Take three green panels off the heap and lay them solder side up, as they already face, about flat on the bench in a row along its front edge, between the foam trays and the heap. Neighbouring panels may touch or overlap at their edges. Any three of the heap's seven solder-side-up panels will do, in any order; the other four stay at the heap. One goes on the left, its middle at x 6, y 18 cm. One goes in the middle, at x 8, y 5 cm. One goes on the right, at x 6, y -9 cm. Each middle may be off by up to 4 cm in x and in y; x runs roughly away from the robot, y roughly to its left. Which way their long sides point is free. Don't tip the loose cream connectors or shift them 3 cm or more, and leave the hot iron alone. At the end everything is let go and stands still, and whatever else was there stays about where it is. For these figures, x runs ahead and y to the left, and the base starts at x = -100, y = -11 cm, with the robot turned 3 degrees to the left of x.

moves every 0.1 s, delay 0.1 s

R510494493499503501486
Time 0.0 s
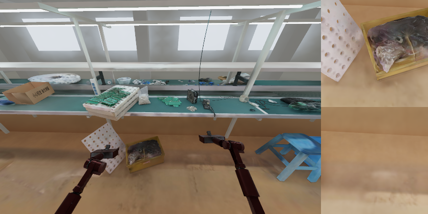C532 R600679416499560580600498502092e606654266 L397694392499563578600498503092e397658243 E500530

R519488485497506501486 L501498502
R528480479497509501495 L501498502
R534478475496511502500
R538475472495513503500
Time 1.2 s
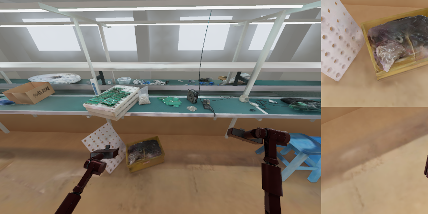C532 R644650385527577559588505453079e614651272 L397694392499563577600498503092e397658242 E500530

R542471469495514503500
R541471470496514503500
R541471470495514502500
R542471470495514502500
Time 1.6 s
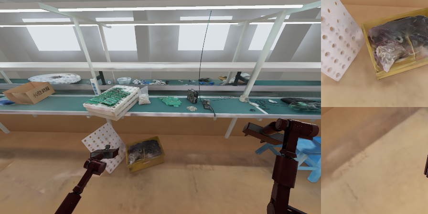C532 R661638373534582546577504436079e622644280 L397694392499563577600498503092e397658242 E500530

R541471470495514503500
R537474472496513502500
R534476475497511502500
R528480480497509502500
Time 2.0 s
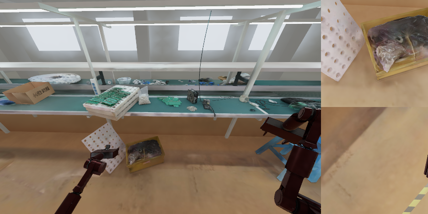C532 R678627362538586533563502422079e632636287 L397694392499563577600498503092e397658242 E500530

R523483482497508501500
R513490489498505500500
R505497496
hold
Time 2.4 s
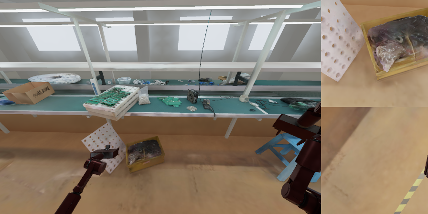C532 R687621356539588527555501417079e638630290 L397694392499563577600498503092e397658243 E500530

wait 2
B505500505
B510500511
B515501516
B518501518
B519501520
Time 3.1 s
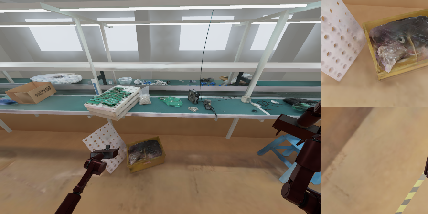C531 R684618360539588527556501417079e636627294 L395690395499563577600498504092e395655245 E500530

B519502520
B519502520
B519502520
B519502520
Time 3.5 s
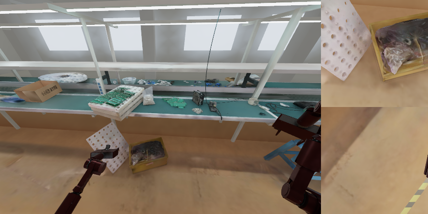C532 R683626360539588527555501417079e634635294 L394699396499563577600498503092e394663246 E500530

B520502520
B520502520
B520503520
B520503520
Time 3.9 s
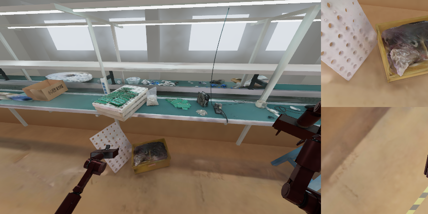C531 R686621357539588527555501417079e637630291 L397694394499563577600498503092e396658244 E500530

B519503520
B519502520
B519502520
B519502520
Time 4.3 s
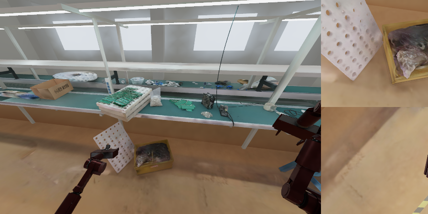C531 R687619359539588527556501417079e639629293 L398692394498563577600498504092e398657244 E500530

B520502520
B520503520
B520503520
B520503520
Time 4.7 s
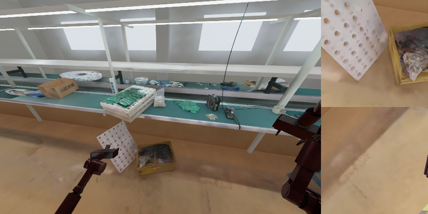C531 R686619357539588527555501417079e637628290 L397692393499563577600498503092e397656243 E500530

B519502520
B519502520
B519502520
B520502520
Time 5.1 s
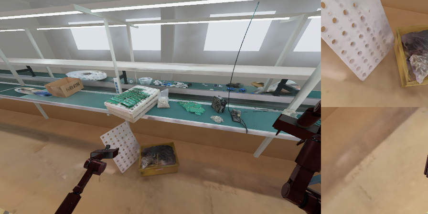C531 R685621359539588527556501417079e637630293 L396694394499563577600498504092e396658244 E500530

B520502520
B520502520
B520502520
B520502520
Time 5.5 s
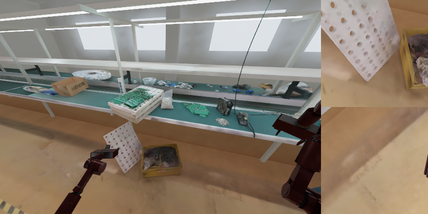C531 R684622355540588527555501416079e635631289 L395695394500563578600498502092e393659244 E500530

B520503520
B520503520
B519503521
B519502521
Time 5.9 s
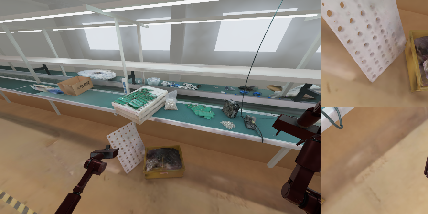C531 R685621360539588527555501417079e636630294 L396694396499563578600498503092e395658246 E500530

B519502520
B520502520
B520502520
B520502520
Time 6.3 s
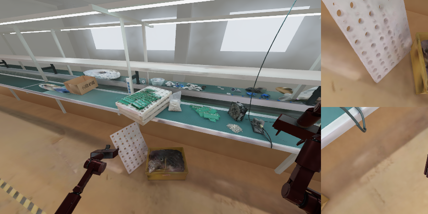C531 R687617364539588527556501417079e639627297 L397690396498563577600498504092e399654246 E500530

B520502520
B520502520
B520502520
B520502520
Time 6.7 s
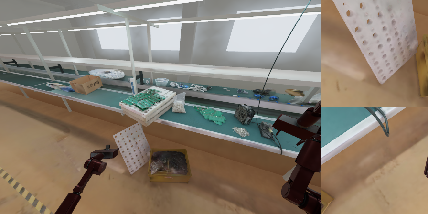C532 R687618355540588527555501416079e638628289 L398691393499563578600498503092e397655243 E500530

B520502520
B520502520
B520502520
B520502520
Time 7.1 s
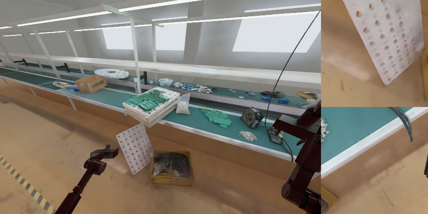C531 R685619360539588527556501417079e636629293 L396692394499563577600498504092e396656244 E500530

B520502520
B520502520
B519502520
B519502520
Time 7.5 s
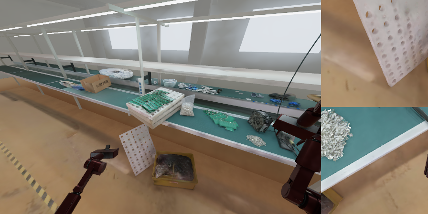C531 R687621357540588527555501416079e638630292 L398694396499563578600498502092e397658246 E500530

B519502520
B520502520
B520502520
B520502521
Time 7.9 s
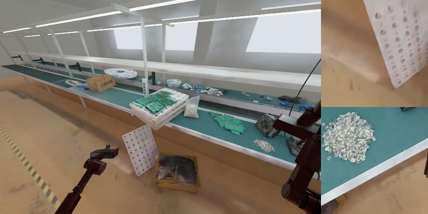C532 R679622355540588527555501416079e630631289 L390695393499563578600498503092e389659243 E500530

B520502521
B520502520
B520502520
B520502520
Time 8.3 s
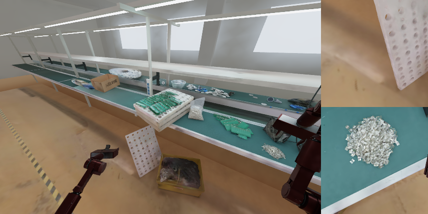C531 R686622357539588527556501417079e638631291 L397694393499563577600498503092e397659243 E500530

B520502520
B520502520
B520502520
B520502520
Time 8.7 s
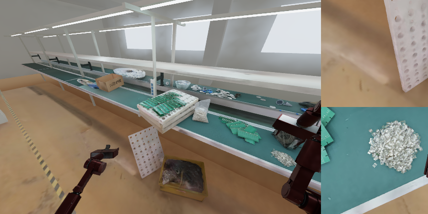C531 R685619355539588527555501417079e636629288 L396692391499563578600498503092e396656241 E500530

B520502520
B520502520
B520502520
B520502520
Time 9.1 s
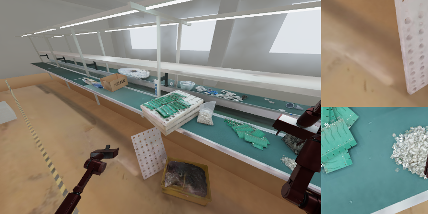C531 R687619361539588527556501417079e639628295 L398692395498563577600498504092e399656245 E500530

B520502520
B520502521
B520502521
B520502520
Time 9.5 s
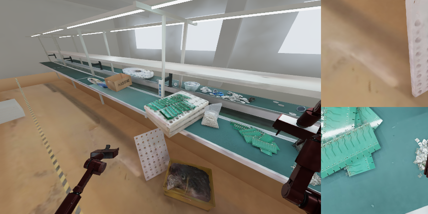C531 R687622361539588527556501417079e639631294 L398695395498563577600498504092e399659245 E500530

B520502520
B520502520
B520502520
B520502520
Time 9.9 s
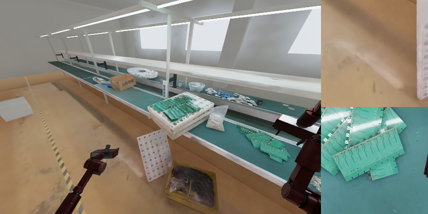C531 R682626356540588527555501417079e633635290 L393699393499563578600498503092e392663243 E500530

B520502520
B520501520
B515501515
B511501509
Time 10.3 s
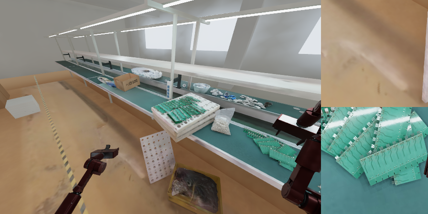C532 R688622359539588527556501417079e640631293 L399695394499563577600498503092e399659244 E500530

B506501505
hold
hold
hold
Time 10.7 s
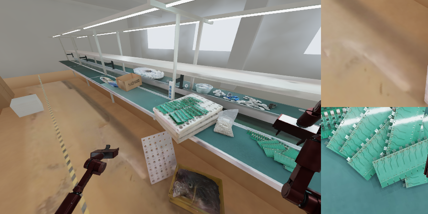C531 R685620357540588527555501416079e636630291 L396693395499563578600498502092e395657245 E499530

hold
hold
E271522
E271522
E315509
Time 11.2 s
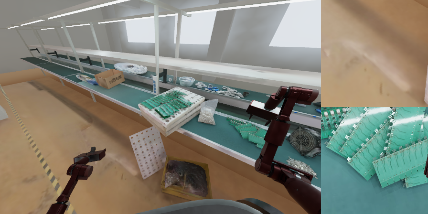C534 R664621383535588533567501426079e626631310 L373694375487563576598498518092e395658227 E487533

E386501
E458500
E493500
hold
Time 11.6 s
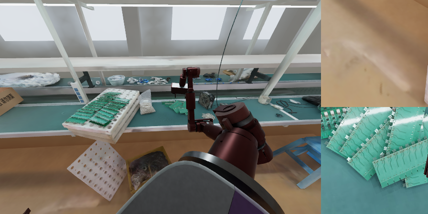C536 R545620452509588547598501480079e557629370 L315692274445563554569498572092e420657167 E454534

hold
R506507498499509506500
R512514497497518512500
R514518497496521513500
R515518497496521513500
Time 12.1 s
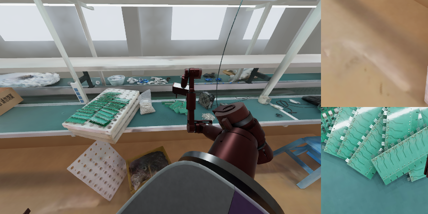C536 R549623451507590543592511462079e555630369 L315692274445563554569498573092e420657167 E454534

R514517496497520513500
R514518496497521513500
R514518497496521513500e484502494
R514517497497520513500e483501495
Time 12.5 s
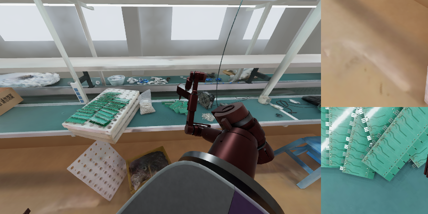C536 R555631449502593536571524434079e552632366 L315692274445563554569498573092e420657167 E454534

R514518497497520513500
R514519497496521513500
R514521498496521513500
R513523498497521514500
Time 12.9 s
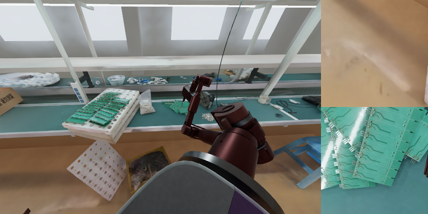C536 R561639448494595532541531414079e546632364 L315692274445563554569498573092e420657167 E454534

R510526501498516511500
R505529505498511507500
R501524505499506504500
R498518505
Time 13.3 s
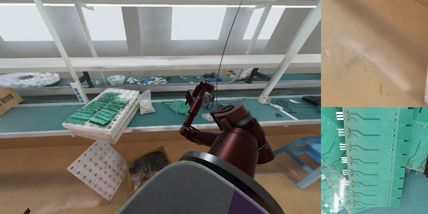C536 R565650450487594531517533407079e543633362 L315692274445563554569498573092e420657167 E454534

R498510502
R499503500
hold
hold
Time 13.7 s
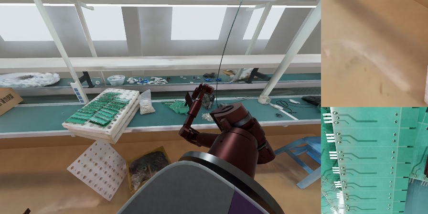C536 R564653450487594531516533407079e542634360 L315692274445563554569498573092e420657167 E454534

R500502501
R501503502
R501504501
R500504501
R500504502
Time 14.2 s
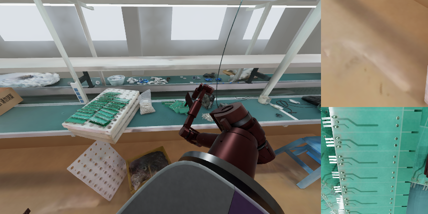C536 R565655451487594531516533407079e543634360 L315692274445563554569498573092e420657167 E454534

R500504502
R500504501
R500504501
R500500500
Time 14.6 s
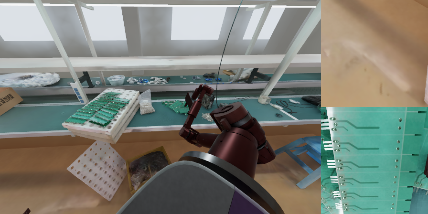C536 R565656452487594531516533407079e543635360 L315692274445563554569498573092e420657167 E454534

R500500500
R500501500
R500499500
R500499499
R500499499
hold
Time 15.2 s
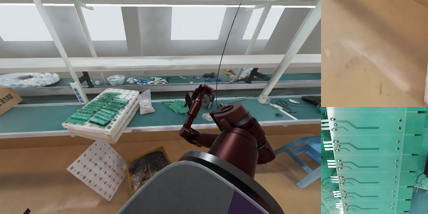C536 R564656452486594531516533407079e543635360 L315692274445563554569498573092e420657167 E454534

R500500500500500500472
R500500500500500500472
R500500500500500500490
R500500500500500500492
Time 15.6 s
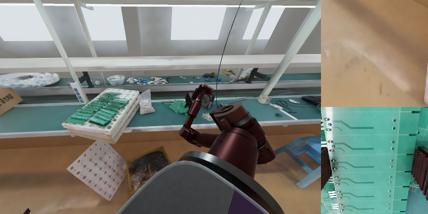C536 R564656451486594531516533407059e543635360 L315692274445563554569498573092e420657167 E454534

R500500500500500500493
R500500500500500500493
R500493499
R501486498
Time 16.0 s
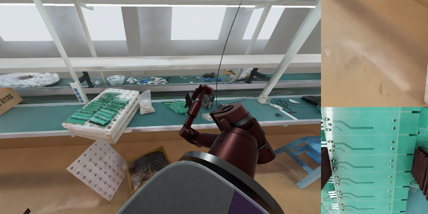C536 R564656451486594531516532407059e543634360 L315692274445563554569498573092e420657167 E454534

R501480497
R501476496
R501486498
R501497500
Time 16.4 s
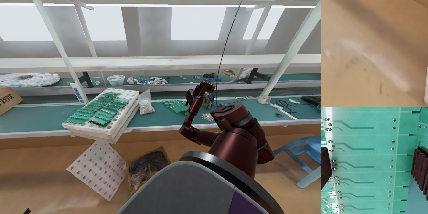C536 R565648450486594531516533407059e543632363 L315692274445563554569498573092e420657167 E454534

hold
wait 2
R490492497500499500490
R479484494500497499490
R465487489499489498490
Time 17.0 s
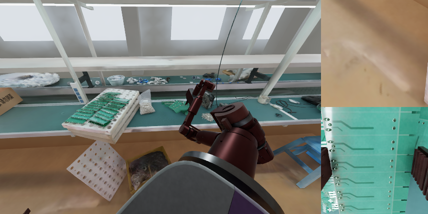C536 R563645449487594530517532407059e542632363 L315692274445563554569498573092e420657167 E454534

R454493484499481497490
R451497482499477496490
R450500481498476495490
R449501480498476495490
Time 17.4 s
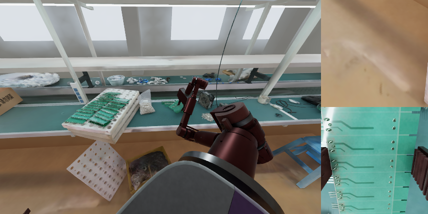C536 R544642442484596524545529415059e537632361 L315692274445563554569498573092e420657167 E454534

R449500481499475495490e480500491
R450500481499475495490e478498492
R449500481498476495490
R448500481498475495490
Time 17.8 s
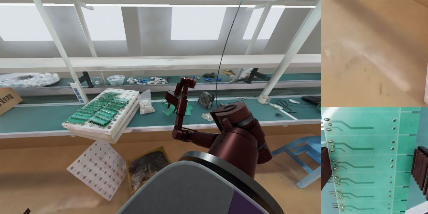C536 R522642433484597516575523438059e530632357 L315692274445563554569498573092e420657167 E454534

R447500481498475496490
R444502483498476496490
R442504486499478496490
R442505489499480496490e470488492
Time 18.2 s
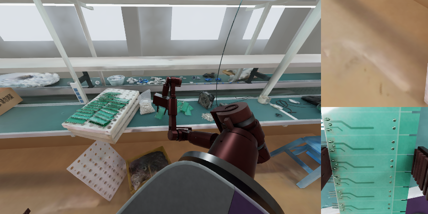C536 R499643425486599508594516469059e522630355 L315692274445563554569498573092e420657167 E454534

R441506491499481496490e468485493
R441506491499482497490
R441507491499482497490
R454516493499486497490
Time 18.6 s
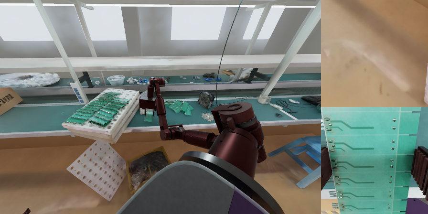C536 R473646421490599502599510497059e511625352 L315692274445563554569498573092e420657167 E454534

R465524495499490498490
R481526497499495499490
R495527499
R499520500
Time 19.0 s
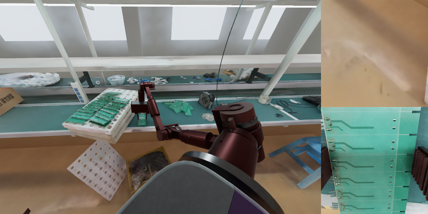C536 R461655419492600501599508510059e507623350 L315692274445563554569498573092e420657167 E454534

R500514499
R500507499500500500520
R500502500500500500520
R500500500500500500507
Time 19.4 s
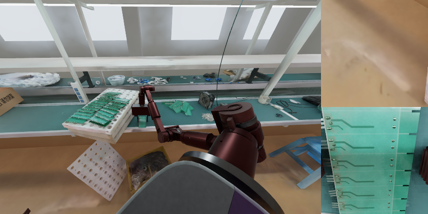C536 R461660419493600501599507510075e508625349 L315692274445563554569498573092e420657167 E454534

hold
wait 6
R500490500
R500479500
R508469504501501500500
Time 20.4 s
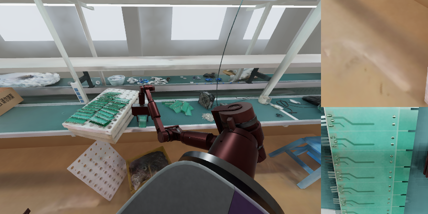C536 R461658419492600500599508510078e508625350 L315692274445563554569498573092e420657167 E454534

R517463507503502500500
R534471513505503499500
R548480519506505498500
R555485521507506498500
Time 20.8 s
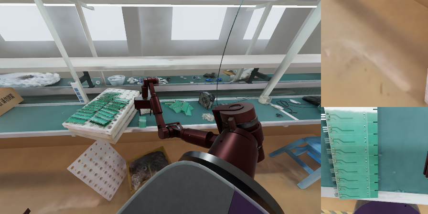C536 R471644423493600506600507507078e510623354 L315692274445563554569498573092e420657167 E454534

R556487520508506498500
R557488520508506498500
R556488521507506498500
R556488520507506498500e520505507
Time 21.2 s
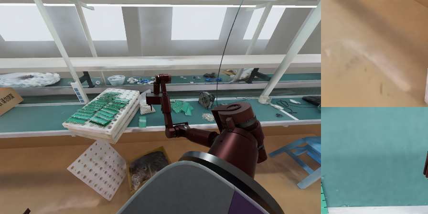C536 R495638432497598518600503499078e521627359 L315692274445563554569498573092e420657167 E454534

R556487520508506498500e519505506
R556487520508507498500
R556487520507507498500
R557487521507506498500
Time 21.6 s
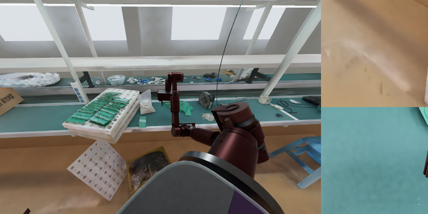C536 R518633441502596529599501490078e531629362 L315692274445563554569498573092e420657167 E454534

R556487521507506498500
R556487520508506498500
R554488519508506498500e520500505
R548489517506505498500e515499505
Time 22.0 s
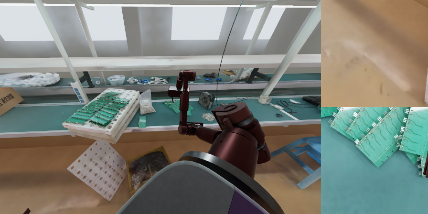C536 R542627450507592539598501481078e542630366 L315692274445563554569498573092e420657167 E454534

R540491514505504499500
R533492511504504499500
R528494509503503499500
R514497505
